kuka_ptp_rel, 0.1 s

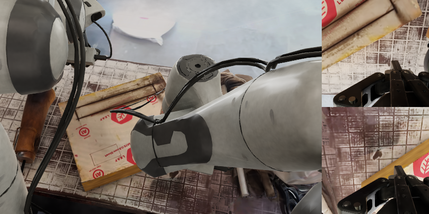R joints 14 -5 27 -155 16 155 28, 320 43 116, 1 13 -99, 4 99 13, 0. L joints -3 13 11 -130 -5 143 10, 530 319 118, 0 0 -100, -2 100 0, 0. Camera -107 -12 965, 55 9 -83, 17 -99 0

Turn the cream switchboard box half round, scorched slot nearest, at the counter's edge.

R: PTP_REL {A1 -0.03, A2 2.04, A3 0.45, A4 -0.30, A5 -1.18, A6 2.33, A7 1.28}
L: PTP_REL {A1 0.14, A2 1.07, A3 0.03, A4 -0.52, A5 -0.63, A6 1.45, A7 0.74}
